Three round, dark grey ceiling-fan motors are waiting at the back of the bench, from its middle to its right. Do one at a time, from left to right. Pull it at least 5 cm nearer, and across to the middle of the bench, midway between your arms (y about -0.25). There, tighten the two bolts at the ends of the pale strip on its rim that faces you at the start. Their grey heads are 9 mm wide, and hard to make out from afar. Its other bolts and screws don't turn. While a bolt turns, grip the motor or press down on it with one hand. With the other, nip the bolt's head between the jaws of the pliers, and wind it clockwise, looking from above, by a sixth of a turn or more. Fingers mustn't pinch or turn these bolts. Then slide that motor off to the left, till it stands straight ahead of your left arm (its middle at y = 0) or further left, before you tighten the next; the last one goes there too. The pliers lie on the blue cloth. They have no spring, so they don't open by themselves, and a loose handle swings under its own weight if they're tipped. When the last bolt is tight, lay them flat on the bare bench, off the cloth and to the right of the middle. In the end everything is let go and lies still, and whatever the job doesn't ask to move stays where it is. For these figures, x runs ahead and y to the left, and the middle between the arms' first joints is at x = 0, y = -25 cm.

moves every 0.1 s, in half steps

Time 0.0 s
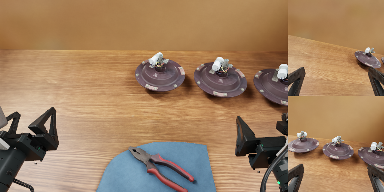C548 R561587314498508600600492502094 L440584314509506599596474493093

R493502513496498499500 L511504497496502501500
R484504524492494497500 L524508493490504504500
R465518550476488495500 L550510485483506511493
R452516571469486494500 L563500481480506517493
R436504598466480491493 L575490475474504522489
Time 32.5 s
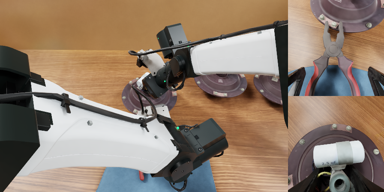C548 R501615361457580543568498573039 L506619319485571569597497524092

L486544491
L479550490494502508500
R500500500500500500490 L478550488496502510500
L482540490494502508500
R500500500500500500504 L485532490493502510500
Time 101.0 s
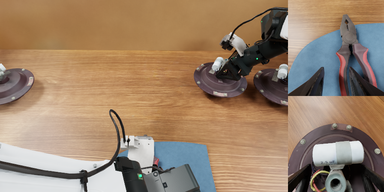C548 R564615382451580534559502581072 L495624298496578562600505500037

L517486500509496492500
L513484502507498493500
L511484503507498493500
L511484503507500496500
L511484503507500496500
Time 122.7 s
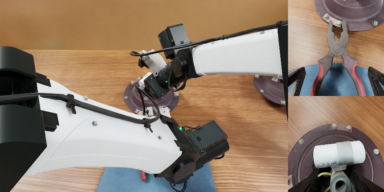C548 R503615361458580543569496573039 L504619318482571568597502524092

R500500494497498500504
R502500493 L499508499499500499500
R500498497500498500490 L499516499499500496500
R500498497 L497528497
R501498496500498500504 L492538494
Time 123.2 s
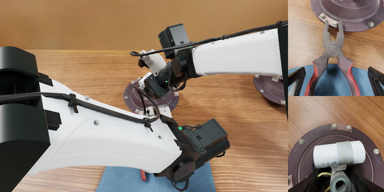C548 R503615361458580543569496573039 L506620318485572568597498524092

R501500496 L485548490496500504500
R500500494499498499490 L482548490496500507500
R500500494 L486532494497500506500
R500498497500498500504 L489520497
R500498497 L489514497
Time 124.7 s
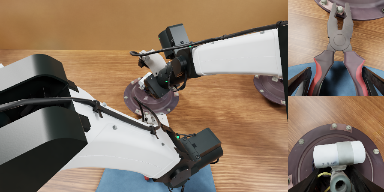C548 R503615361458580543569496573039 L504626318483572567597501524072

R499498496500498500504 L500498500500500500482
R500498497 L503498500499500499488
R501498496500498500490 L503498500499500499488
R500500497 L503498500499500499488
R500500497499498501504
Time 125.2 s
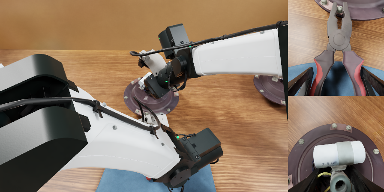C548 R503615361458580543569496573039 L504627318483572567597501524069

R500498497
R500498497500498500490
hold
R500500497499498501504
hold
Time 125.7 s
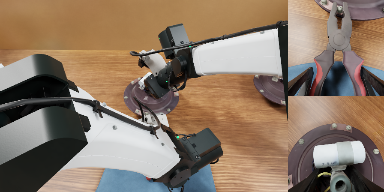C548 R503615361458580543569496573039 L504627318483572567597501524069

R500498497500498500490
L504498501
R500498497500500500504 L504498501
L504498501
R500500497499500501490 L504498501
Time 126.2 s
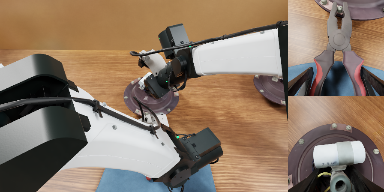C548 R503615361458580543569496573039 L504627318483573567597501524069

hold
R500500497500500500504
hold
R500500497499500501490 L501490499492500497504
L500482500482500495500
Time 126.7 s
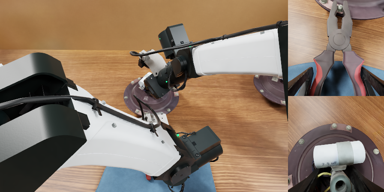C548 R503615361458580543569496573039 L504627318483575564597501525069

R500500497500500500504 L496476499476508492500
L489468500478518491500
R500500497500500500490 L476464501483534494500
L462466501487548498500
R500498497500498500504 L448470506494562503500
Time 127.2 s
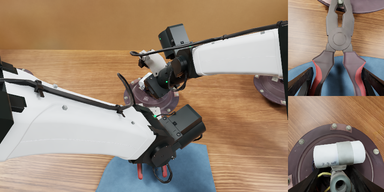C548 R503615361458580543569497573039 L501625316497587550600499508069

L442474512499572504500
R499498499500498500490 L437478519506580506500
L436480526510584507500
R499498499500498500504 L439482534513586507500
L444482540514588506500
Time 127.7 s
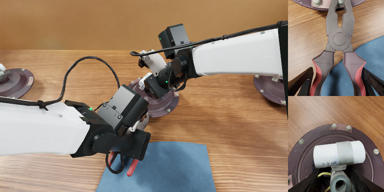C548 R503615361458580543569497573039 L489624318523589539591495458069

R499498499500498500490 L451484544514584503500
L459484547516582502500
R499498499500498500504 L468482547514572500500
L476484548514566500500
R500498500500500500490 L485488542514554497500
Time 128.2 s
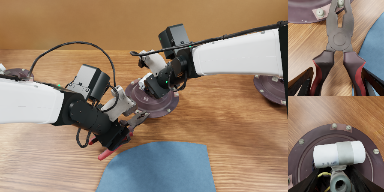C548 R503615361458580543569497573039 L481623325541588525562493422069

L489492535517544495500
R500498500500500500504 L495498524517532492500
L498504516517522489500
R500498500500500500490 L501504510513514490500
L503504503507508493500
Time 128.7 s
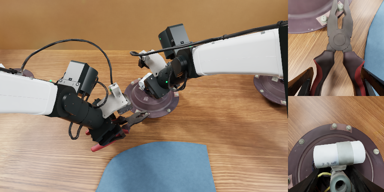C548 R503615361458580543569497573039 L479623329548584524549496413069

R500498500500500500504 L503504500504504496500
L504504499
R500498500500500500490 L504504499
L504504499
R500498500500500500504 L504504499
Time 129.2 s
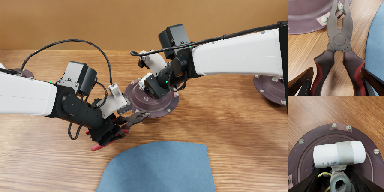C548 R503615361458580543569497573039 L479623329549584524548497412069

L504504499
R500498500500500500490 L503508500504500493500
L501512501509498486500
R500498500500500500504 L503518500512498478500
L504524499512498472500
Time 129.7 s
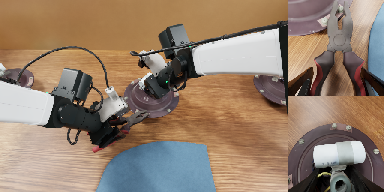C548 R503615361458580543569497573039 L480625330556577531547501412068

R500498500500500500490 L504526499508498473500
L504526496503496475500
R500498500500500500504 L500522486495498486514
L496518484490496496500
R500498500500500500490 L496512484489498503496
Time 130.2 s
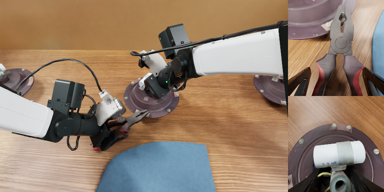C548 R503615361458580543569497573039 L481626331565567536548501412074

L495510486487498507492
R499498501500500500504 L495508489490498507500
L499500499497498506500
R500498500500500500490 L499496504
L499496504
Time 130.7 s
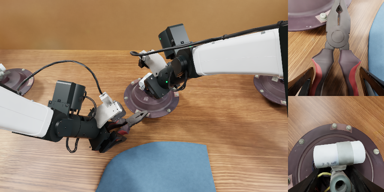C548 R503615361458580543569497573039 L480628329564569532548496412067

R500498500500500500504 L499496504
L499496504
R499498501500500500490 L500494506
L500496506
R500498500500500500504
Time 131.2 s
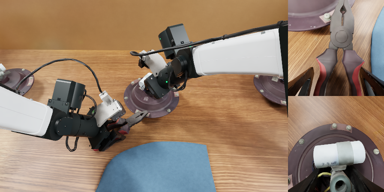C548 R503615361458580543569497573039 L479628330563570534549498413067

hold
R500498500500500500490
hold
R500498500500500500504
hold
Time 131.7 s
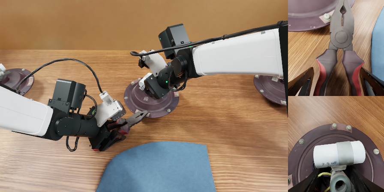C548 R503615361458580543569497573039 L480628330562571534549498413067

R499498501500500500490 L501500499500500500472
L501500499500500500472
R500498500500500500504 L500500497500500500484
L500500497500500500484
R499498501500500500490 L501500499500500500484
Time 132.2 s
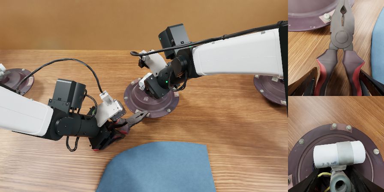C548 R503615361458580543569497573039 L480628330562571534549498413057

hold
R500498500500500500504
hold
R500498500500500500490
hold
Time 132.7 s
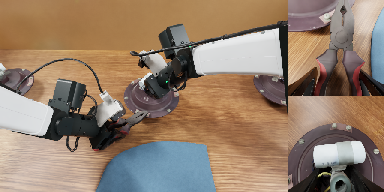C548 R503615361458580543569497573039 L480628330562571534549498413057

R500498500500500500504
hold
R500498500500500500490
R500498500
R499498501500500500504 L499492499
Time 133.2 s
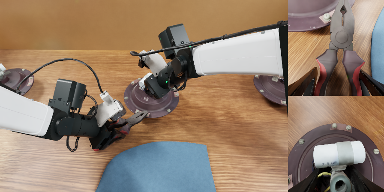C548 R503615361458580543569497573039 L480628330562571534549498413057

L499484496
R499498501500500500490 L500468489496496501490
L503452486496490501490
R500498500500500500504 L512440475496470501490
L516440462493452504490
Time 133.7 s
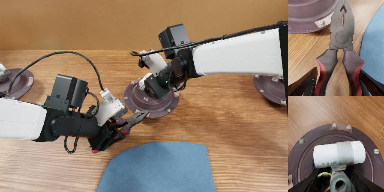C548 R503615361458580543569497573039 L481621325557574535555497416057

R499498501500500500490 L525462437483426505490
L527482427477402508490
R500498500500500500504 L528492434474380511490
L524490452479364512490
R500498500500500500490 L531478486490358510490
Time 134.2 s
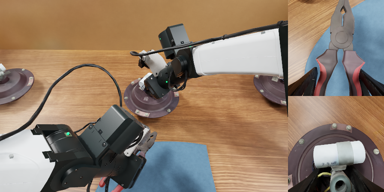C548 R503615361458580543569497573039 L492620301524590537587497450057

L551462515506358506490
R500498500500500500504 L550478526511376500490
L543500528516394496490
R500498500500500500490 L524524527516424496490
L511536526514450497490
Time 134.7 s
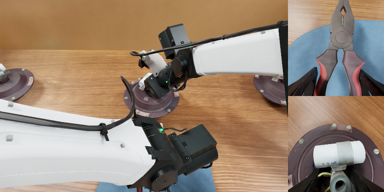C548 R503615361458580543569497573039 L501621299493591540600503509057

R500498500500500500504 L502532526513470499490
L501524527514484500490
R500498500500500500490 L497512523513490504490
L488508520511494509490
R499498501500500500504 L486508517510496510490
